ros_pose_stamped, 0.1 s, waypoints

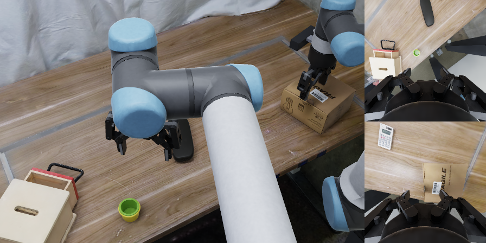R 409 -317 140, 1 0 -100, 24 -97 0, 85. L 330 245 295, -2 0 -100, -66 -75 2, 85. Camera -208 477 1013, 59 -35 -73, -51 -86 0
right_pose: {position: {x: 0.4085, y: -0.3173, z: 0.1400}, orientation: {x: 0.993, y: 0.119, z: 0.003, w: 0.002}}
right_gripper: {position: 0.0850}
left_pose: {position: {x: 0.3296, y: 0.2449, z: 0.2951}, orientation: {x: 0.936, y: -0.353, z: -0.010, w: 0.006}}
left_gripper: {position: 0.0849}

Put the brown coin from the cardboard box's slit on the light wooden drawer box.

right_pose: {position: {x: 0.4075, y: -0.3172, z: 0.1383}, orientation: {x: 0.993, y: 0.121, z: 0.001, w: 0.000}}
left_pose: {position: {x: 0.3295, y: 0.2450, z: 0.2949}, orientation: {x: 0.936, y: -0.353, z: -0.011, w: 0.006}}
